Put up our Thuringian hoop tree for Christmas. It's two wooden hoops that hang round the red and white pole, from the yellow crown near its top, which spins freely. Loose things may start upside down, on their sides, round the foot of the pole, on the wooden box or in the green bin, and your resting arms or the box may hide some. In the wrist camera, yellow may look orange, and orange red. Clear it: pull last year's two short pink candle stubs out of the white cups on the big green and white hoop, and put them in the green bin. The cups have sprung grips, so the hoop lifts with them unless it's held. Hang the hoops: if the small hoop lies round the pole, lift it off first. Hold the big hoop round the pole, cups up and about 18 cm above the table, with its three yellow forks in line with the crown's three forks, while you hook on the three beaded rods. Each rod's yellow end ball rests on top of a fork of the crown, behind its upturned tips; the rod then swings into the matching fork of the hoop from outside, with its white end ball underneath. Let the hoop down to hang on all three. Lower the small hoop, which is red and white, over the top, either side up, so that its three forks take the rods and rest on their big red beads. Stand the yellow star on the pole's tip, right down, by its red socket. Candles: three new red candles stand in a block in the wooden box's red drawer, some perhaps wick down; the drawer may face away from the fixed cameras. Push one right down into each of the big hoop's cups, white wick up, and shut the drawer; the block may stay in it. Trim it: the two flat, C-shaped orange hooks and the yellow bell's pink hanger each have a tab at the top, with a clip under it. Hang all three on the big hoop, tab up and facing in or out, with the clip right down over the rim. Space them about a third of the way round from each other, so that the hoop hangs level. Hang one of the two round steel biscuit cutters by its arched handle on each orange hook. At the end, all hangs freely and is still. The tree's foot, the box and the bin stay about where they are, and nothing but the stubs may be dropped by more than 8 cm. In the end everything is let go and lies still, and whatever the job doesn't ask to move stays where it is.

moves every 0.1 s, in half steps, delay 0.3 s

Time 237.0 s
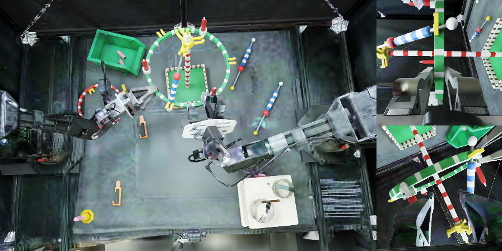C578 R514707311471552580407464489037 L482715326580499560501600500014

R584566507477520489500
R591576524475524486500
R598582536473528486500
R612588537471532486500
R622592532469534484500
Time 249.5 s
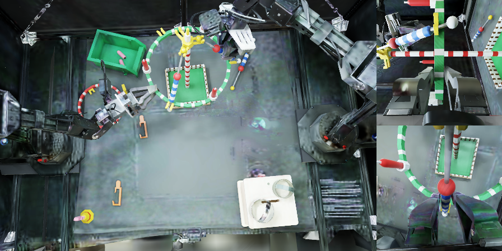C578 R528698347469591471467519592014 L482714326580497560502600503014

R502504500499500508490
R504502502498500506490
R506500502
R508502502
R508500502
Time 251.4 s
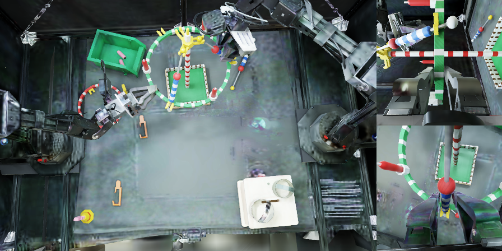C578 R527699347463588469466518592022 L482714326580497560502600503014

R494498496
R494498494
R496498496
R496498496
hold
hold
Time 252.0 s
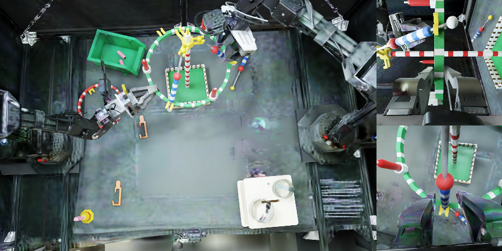C578 R527700347463588470466517592030 L482714326580497560502600503014

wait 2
R510476507
R519458515
R527440522
R530436528
R556470536514488497508
R580502541527474492508
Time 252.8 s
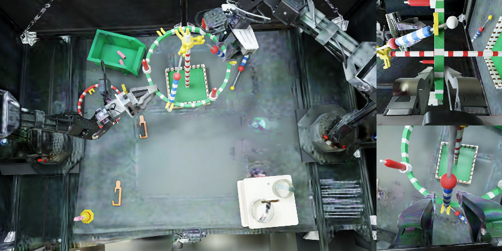C578 R528696347463588469464517592030 L482714326580497560502600503014

R586554541533466486505
R582598539531466480500
R568618532527468480500 L498500502500504500490
R560618526525470480500 L496502506500508500490
R559612524523472479500 L491500511500512500490
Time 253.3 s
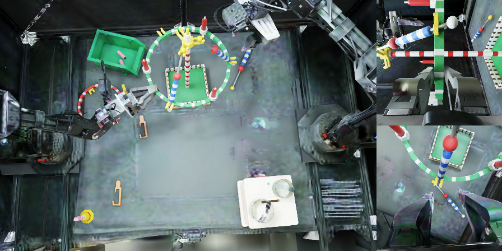C578 R543697354474594480446503584036 L482714326580497560502600503014

R557606524521470481500 L489498513500514500490
R559604524523470481500 L489498513500518500490
R561604524523470481500 L487500515500522502490
R561604522523470481500 L487500519500524502490
R555606519521470481500 L487500521500526500490
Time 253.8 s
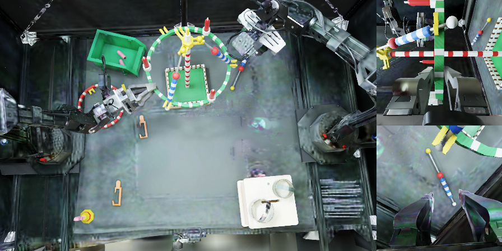C578 R553718360488599493429496570036 L481715328584497554502600503014

R543606517519472481500 L489500519500526500490
R531606514517474479500 L489500519502528500490
R505594514515478477500 L495498520502526500490
R483582515513482477500 L498496524502522500490
R479566515511488481500 L500494524502522498490
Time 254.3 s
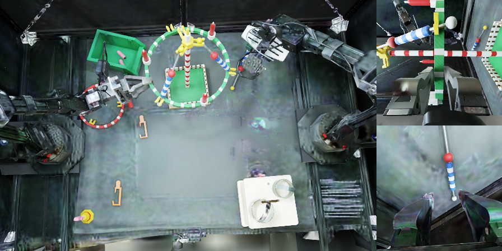C578 R563740366499599512414493550036 L478715332593498535502600501014

R477552517509490485500 L500494526502524498490
R487532513505494490500 L498494530502526498490
R498518508502496494500 L498494536502528498490
R504512504 L500494536502530498490
R504512502 L500494536502530498490
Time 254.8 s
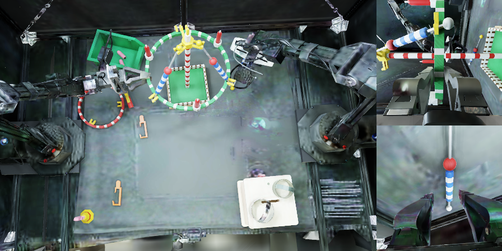C578 R559752368509597521409499542036 L476715336599499517501600501014

R504510500 L502494534502528498490
R506510500 L502494532502526498490
R504508500 L504494530500524498490
R502504500 L504492530500520498490
L504492526502516496490
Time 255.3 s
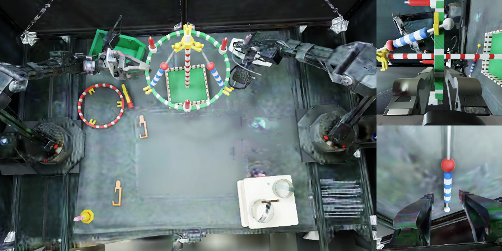C578 R559753369509597521409500541036 L476716342600499494501600500014

L502490524502512496490
L503492518502508498490
L505490518
L503490514
L503490512
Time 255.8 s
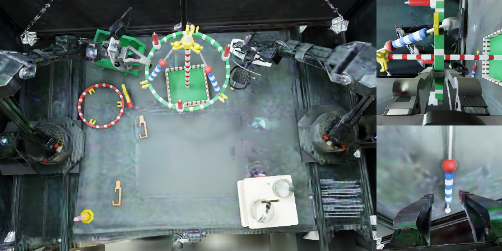C578 R559753369510597521409500541036 L476716345598499481501600500014

L501490512
L503490512
L501492510
L502494506
L500496504
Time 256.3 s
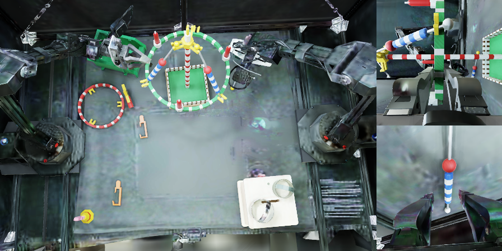C578 R559753369510597521409500541036 L476716347598499480501600500014

hold
hold
hold
hold
hold
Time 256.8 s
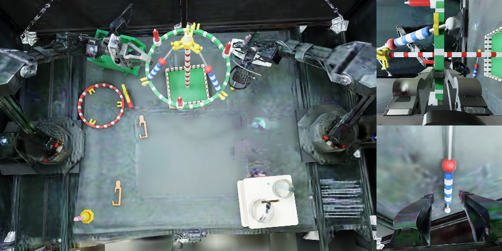C578 R559753369510597521409500541036 L476715347598498481502600500014

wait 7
R494516500
R488526499
R484532497500502500500
R484526499
R492522501
R496518502
R500516504
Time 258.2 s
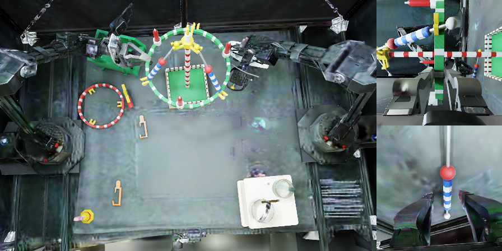C578 R558757368511597521409501542036 L476715348598498481502600500014

R500514504
R500512502
R504510502
R504512502
R504510502
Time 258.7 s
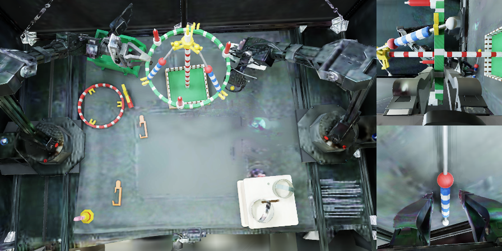C578 R557761369511597521409501541036 L476715348598498481502600500014

R504508502
R504504500
R504502500
R504502500
R504502500
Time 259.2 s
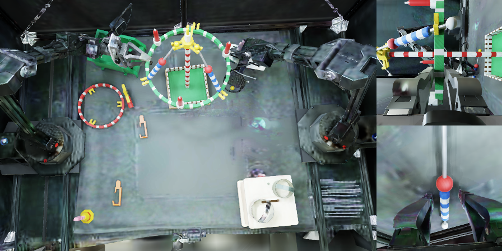C578 R556763369510597521409501541036 L476715348598498481502600500014

R504500500
R506500500
R506502500
R504502500
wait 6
R500500498500500498463
R500500498500500500463
R500500500500498500476
R500500500500500500487
R500500500500500500488
R500500500500500500488
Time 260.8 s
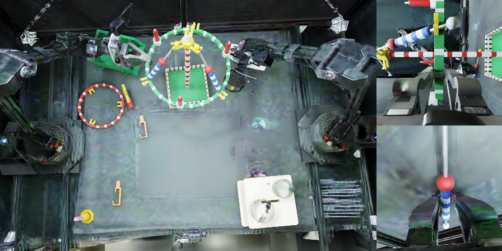C578 R557763369510597521409501542013 L476715348598498481502600500014

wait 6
R498472498
R500446500
R498432502500498506490
R494432506499498510490
R495438510499500514490
R495440510497500514490
R493422512493502524490
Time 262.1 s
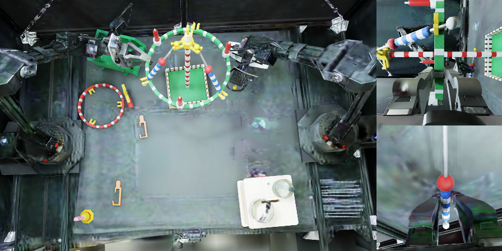C578 R558757368511597520409502541013 L476715348598498481502600500014

R491404513490502531490
R479374519485504543490
R467354522479506551490
R457348519475506553490
R451350515475506551490
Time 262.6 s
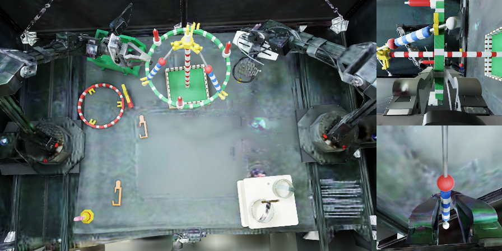C578 R558740369494599511409490540013 L476715348598498481502600500014

R447368513477504545490
R447384511481504541490
R441404514484504537490
R433416516484504535490
R425428519484506531490
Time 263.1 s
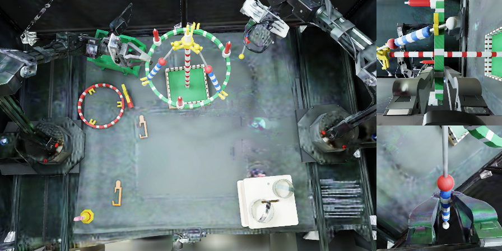C578 R550713372462592493417470548013 L476715348598498481502600500014

R419436519484508529490
R413444517486506525490
R405448514486506525490
R391452507486504525490
R385456505484504525490
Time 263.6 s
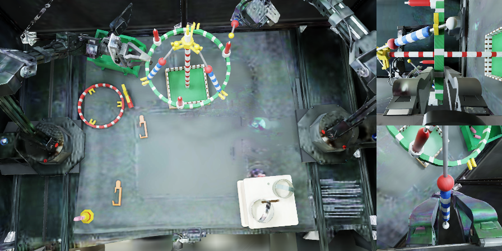C578 R537701375445582485426461555013 L476715348598498481502600500014

R382460499486502525490
R380462496488502525490
R416470495493502518490
R456474493497502510490
R482478497500500506490
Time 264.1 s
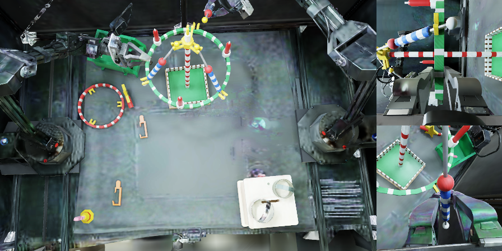C578 R515695378433571479435457563013 L476715348598498481502600500014

R490478499502500506490
R492478499
R492478499
R494482498
R496488498
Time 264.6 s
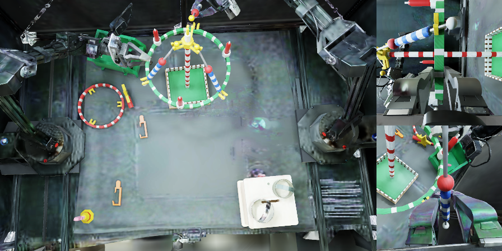C578 R508694377430567477437456564013 L476715348598498481502600500014

R498492498
R500494500
hold
hold
R500496498
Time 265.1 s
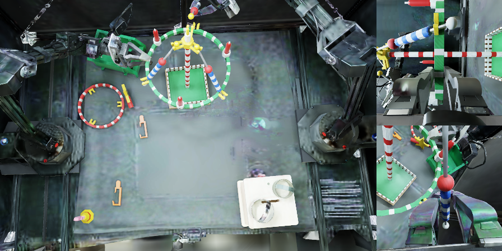C578 R507692377429566477438455564013 L476715348598498481502600500014

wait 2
R499498488498500500490
R497500478
R499500480
R498506476496500498490
R500508476
R500506476496502500490
R499506482
R501506486
R501508484496498498490
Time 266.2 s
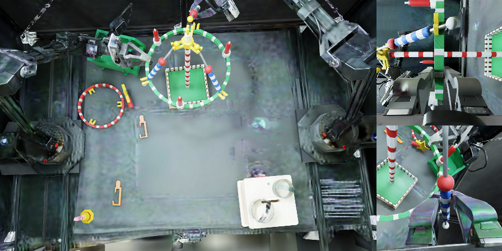C578 R507691374428566477439455565013 L476715348598498481502600500014

R499506482
R499508482496500498490
R499506480
R501508484
R501506488
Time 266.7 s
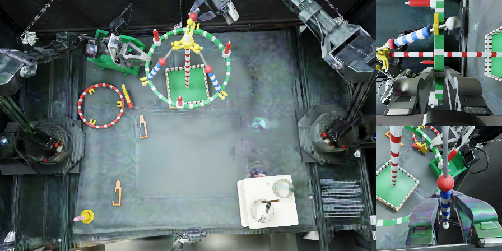C578 R507692371428565477439456566013 L476715348598498481502600500014

R501506492
R500508494
R500508494
R501508492
R500506494
R500502496
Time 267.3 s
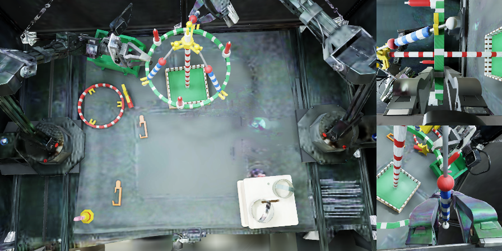C578 R507692370428565477439456566013 L476715348598498481502600500014

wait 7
R500504502
R500512502
R502516504
R500518502
R500518504
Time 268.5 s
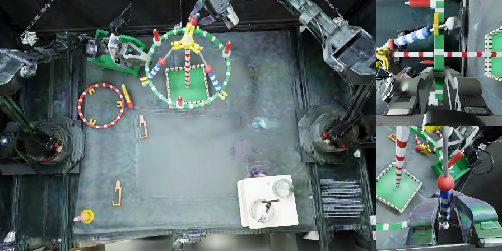C578 R507693369428566476439457567013 L476715348598498481502600500014

R500520504
R500516504
R500512504
R498514500494500500490
R496516494490500501490
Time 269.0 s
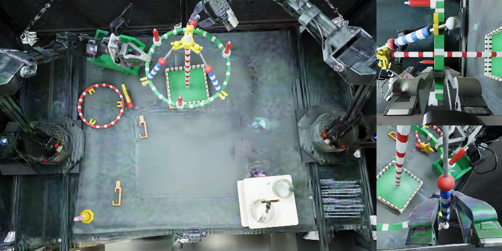C578 R507696369428565476439457566013 L476715348598498481502600500014

R498518496488500501490
R498520496488500501490
R498520496488500501490
R500522500490500499490
R500522500490500499490
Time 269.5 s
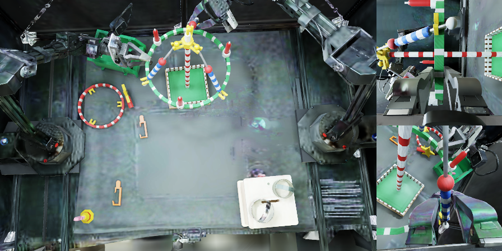C578 R506696368427563474440459568013 L476715348598498481502600500014

R498522496488500499490
R498520498490502499490
R498520500492500499490
R500518502
R500518504
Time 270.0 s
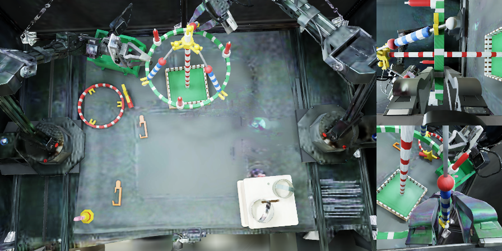C578 R506697366426561470440462571013 L476715347598498481502600500014

R500516504
R500516504
R500512504
R500508504
R500504502
